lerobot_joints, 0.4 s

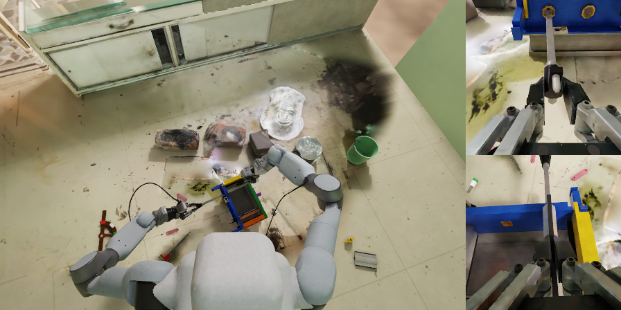R joints 3 66 -76 49 40 23 -62, 457 -31 180, -30 64 -71, 91 42 0, 5. L joints 57 -36 22 -73 -31 -24 34, 359 180 116, 37 -79 -49, -91 -42 0, 19. Camera 46 15 1509, 41 -2 -91, 0 -100 2
{"right_j1.pos": 2.6, "right_j2.pos": 65.6, "right_j3.pos": -76.1, "right_j4.pos": 48.6, "right_j5.pos": 39.6, "right_j6.pos": 22.7, "right_j7.pos": -62.3, "right_grip.pos": 5, "left_j1.pos": 56.9, "left_j2.pos": -36.2, "left_j3.pos": 22.1, "left_j4.pos": -72.5, "left_j5.pos": -31.5, "left_j6.pos": -24.1, "left_j7.pos": 33.6, "left_grip.pos": 19}

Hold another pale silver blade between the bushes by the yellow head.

{"right_j1.pos": 1.3, "right_j2.pos": 66.8, "right_j3.pos": -76.2, "right_j4.pos": 46.2, "right_j5.pos": 39.4, "right_j6.pos": 23.9, "right_j7.pos": -62.0, "right_grip.pos": 0, "left_j1.pos": 56.9, "left_j2.pos": -36.2, "left_j3.pos": 22.1, "left_j4.pos": -72.5, "left_j5.pos": -31.5, "left_j6.pos": -24.1, "left_j7.pos": 33.6, "left_grip.pos": 0}
